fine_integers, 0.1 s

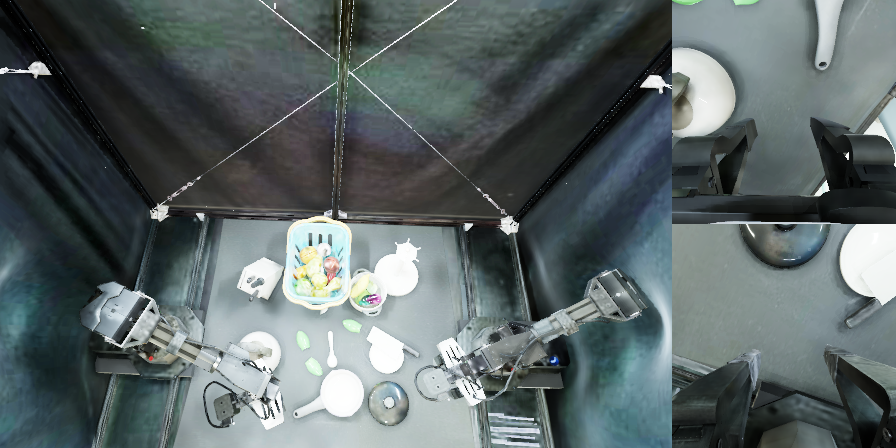R -87 -289 138, -11 26 -96, 91 41 0, 49. L -142 146 134, -5 4 -100, -90 -43 3, 48. Camera -211 8 1243, 45 -1 -89, 3 -100 3
-8675,-28928,13794,-15656,-24329,-2312,4858,-14234,14585,13430,-26526,16691,999,4810

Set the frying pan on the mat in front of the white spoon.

-8825,-28921,13182,-15690,-24590,-2038,4970,-14199,17761,13602,-26348,16664,1017,4941
